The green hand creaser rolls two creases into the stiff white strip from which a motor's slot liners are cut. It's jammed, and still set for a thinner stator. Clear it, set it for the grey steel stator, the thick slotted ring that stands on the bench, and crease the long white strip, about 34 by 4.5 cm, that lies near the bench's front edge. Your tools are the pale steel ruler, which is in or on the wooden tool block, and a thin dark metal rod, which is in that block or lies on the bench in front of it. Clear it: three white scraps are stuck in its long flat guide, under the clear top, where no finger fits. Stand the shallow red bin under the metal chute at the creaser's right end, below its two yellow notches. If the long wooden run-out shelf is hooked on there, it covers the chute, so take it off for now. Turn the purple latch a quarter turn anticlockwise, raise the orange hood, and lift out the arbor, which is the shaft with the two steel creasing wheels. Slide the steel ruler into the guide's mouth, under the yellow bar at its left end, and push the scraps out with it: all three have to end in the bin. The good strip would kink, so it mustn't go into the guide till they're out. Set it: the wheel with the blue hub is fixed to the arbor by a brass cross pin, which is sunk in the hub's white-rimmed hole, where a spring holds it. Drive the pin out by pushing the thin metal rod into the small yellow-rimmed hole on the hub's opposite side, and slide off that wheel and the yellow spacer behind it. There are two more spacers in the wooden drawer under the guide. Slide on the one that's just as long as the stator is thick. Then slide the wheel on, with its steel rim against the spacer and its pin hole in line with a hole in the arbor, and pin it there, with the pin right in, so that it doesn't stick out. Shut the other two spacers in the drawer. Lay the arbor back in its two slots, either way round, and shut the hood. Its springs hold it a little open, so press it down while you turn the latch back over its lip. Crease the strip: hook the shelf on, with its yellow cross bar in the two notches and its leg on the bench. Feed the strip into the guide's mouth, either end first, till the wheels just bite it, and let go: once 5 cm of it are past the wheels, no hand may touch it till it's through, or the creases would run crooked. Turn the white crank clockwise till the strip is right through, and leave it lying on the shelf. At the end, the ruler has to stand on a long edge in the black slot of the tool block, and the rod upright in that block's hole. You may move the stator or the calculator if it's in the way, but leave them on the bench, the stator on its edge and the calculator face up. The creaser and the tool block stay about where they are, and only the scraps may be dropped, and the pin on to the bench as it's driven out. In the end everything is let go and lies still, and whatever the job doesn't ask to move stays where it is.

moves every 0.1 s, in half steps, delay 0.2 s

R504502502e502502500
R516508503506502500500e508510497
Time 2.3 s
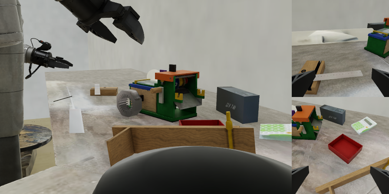C511 R489505421558558556569501427089e381498378 L414536614596526503503499400090e331551543

R531518508512506499500e516520495
R543526511516508499500e522528495
R551536519520510501500e532532492
R560546524522512503500e538536491
R562554530520512507500e544536493
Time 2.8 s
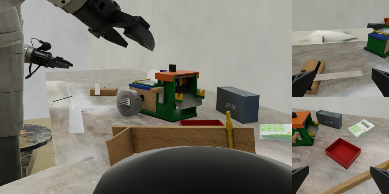C511 R497509422562553558565507424089e384501377 L414536614596526503503499400090e331551543

R563562536519514511500e550536493
R559568538517514513500e550534495
R551572543515512515500e548530497
R543574543511512515500e548526499
R533574542507510516500e544522501
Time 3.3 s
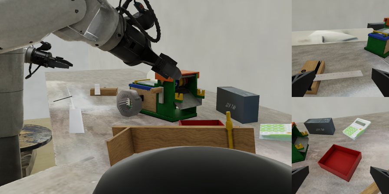C511 R513523429566548557552524418089e395510376 L414536614596526503503499400090e331551543

R524568536503508516500e540518501
R518556529501508514500e534512502
R510542523501506512500e524508500
R503526516501502508500e516504501
R502510506e506502500
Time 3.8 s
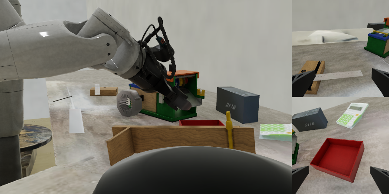C511 R520540437565555553540534415089e405515376 L414536614596526503503499400090e331551543

hold
hold
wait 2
R504502504e506498500
R517506511498502504500e526486496
R533514520497506510500e556470492
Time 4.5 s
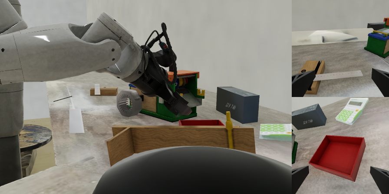C511 R521542439564556553539535415089e408514376 L414536614596526503503499400090e331551543

R544524529491508515500e580456493
R550536531485510521500e598442499
R548542531482512523500e611432511
R544548523474514526500e614426522
R533552512468516528500e611422535
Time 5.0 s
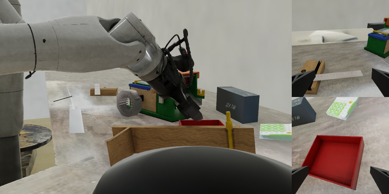C511 R530548444560568543527533410089e425505376 L414536614596526503503499400090e331551543

R526546500464518526500e601424545
R516536495463518522500e588432552
R509524485467516518500e569440549
R503514486473512514500e549454543
R503506490482508507500e530472528
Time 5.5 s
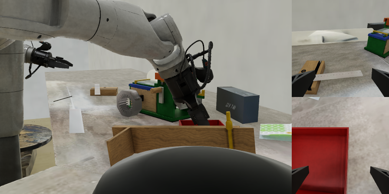C511 R537560444546588512506510401089e449488385 L414536614596526503503499400090e331551543

R502500498492504503500e511488511
hold
hold
hold
hold
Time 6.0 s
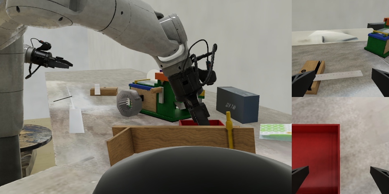C511 R537561443542591500500499400089e455482390 L414536614596526503503499400090e331551543

R504512500500500500460
R510522501500500500460
R510524499500500500460
R508524497500500500464
R506522498500500500476
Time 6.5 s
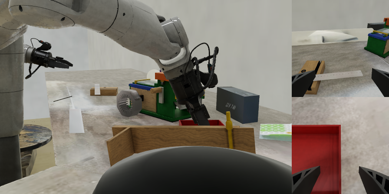C511 R538563443542591500500500400051e456482391 L414536614596526503503499400090e331551543

R506520498498500500490
R506518500
R506516500
R504512498
R500506498500500500478
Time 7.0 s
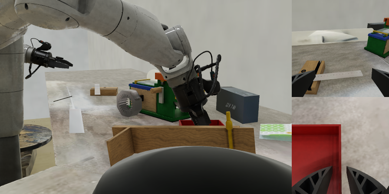C511 R540568443542591500500500400022e458482393 L414536614596526503503499400090e331551543

R498502498500498500478
R498502498500498500491
hold
hold
hold
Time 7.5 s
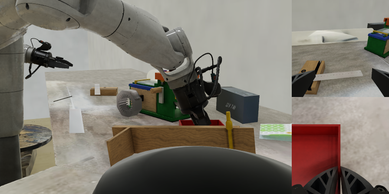C511 R541569443542591500501500400003e459482393 L414536614596526503503499400090e331551543

R498478500
R498452500
R504458504
R506480504
hold
R502496502
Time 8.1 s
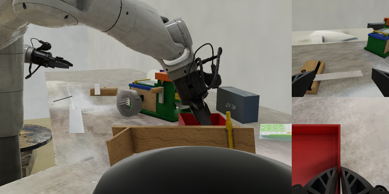C511 R540563443542591500501499400003e458481392 L414536614596526503503499400090e331551543

R502496502
R502496502
R502496504
R502496504
R502496502
R502496502
R502496502
R502496502
R502496502
R502496502
R502498502
hold
R504500504e504498504
R516500507500496498497e509494509
R531502516502492496497e517490519
R541504519500488496497e524488528
R550506525498482496497e531486538
R556506534500478494497e535484546
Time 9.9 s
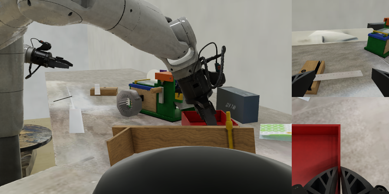C511 R545563445544590503505501400003e460480395 L414536614596526503503499400090e331551543

R559506542500476494497e538484554
R555506546496472496497e540486561
R552504553496470498497e541490567
R544506557496470500497e537492570
R536506560496470500497e533496572
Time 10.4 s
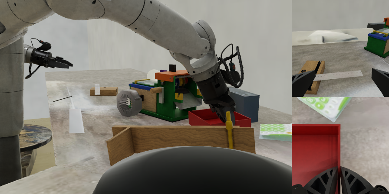C511 R559563457546588514528501404003e468476407 L414536614596526503503499400090e331551543

R526506562496470502497e529500570
R518506561494472504497e525504569
R512504557494474504497e520506565
R505504552496478504497e516506555
R501504540496482504497e511506545
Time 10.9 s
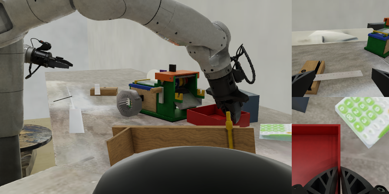C511 R565564473538589524553500415003e476476424 L414536614596526503503499400090e331551543

R500504530496486502497e508504536
R501502518498492502497e505504522
R500504506e503502510
hold
hold
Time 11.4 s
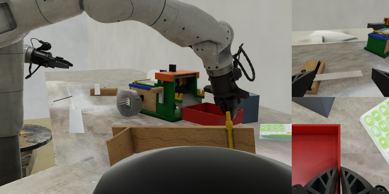C511 R565564482532591527564500423003e478477433 L414536614596526503503499400090e331551543

hold
hold
R494510506
R489518513
R485524517
R489516513
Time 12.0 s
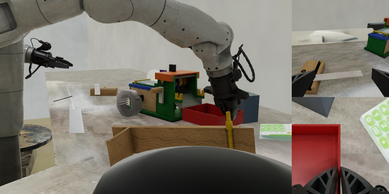C511 R565565482533591527563500423003e479477434 L414536614596526503503499400090e331551543

R487510515
R483506521
R482504523
R485504519
R493504509500500500522
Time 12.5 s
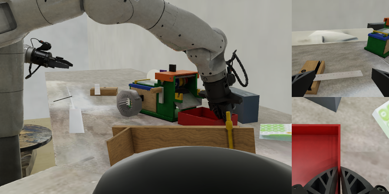C511 R562569486533591526563500423003e479478434 L414536614596526503503499400090e331551543

R494502504500500500522
R496502502500500500517
hold
hold
hold
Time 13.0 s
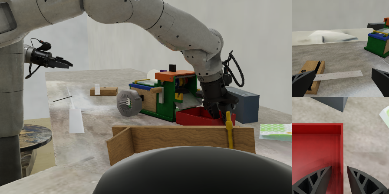C511 R560569488533591527563500423024e478477434 L414536614596526503503499400090e331551543

hold
R496456494
R489412491
R498432494e485456489
R498480498e494482502
R496506496
R500502498
